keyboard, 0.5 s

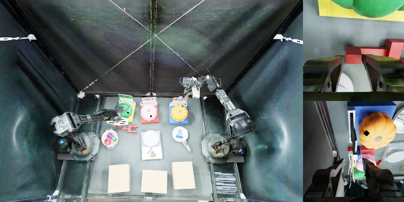R 250 1012 553, -51 86 -2, -2 -4 -100, 35. L -225 1210 377, 0 100 0, 100 0 -8, 26. Camera 1244, 1 90 44, 100 -1 0

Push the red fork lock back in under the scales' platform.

L> d13 r43 s10 e3 j1 x16
